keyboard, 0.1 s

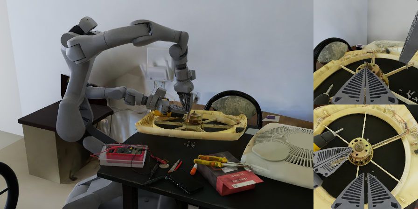R 168 682 1780, 17 99 3, 79 -11 -61, 5. L 175 732 1878, 96 24 -10, -10 0 -100, 0. Camera 855, 0 34 94, 100 0 0

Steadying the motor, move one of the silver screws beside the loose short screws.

R> a7 f3 s13 k1 x5
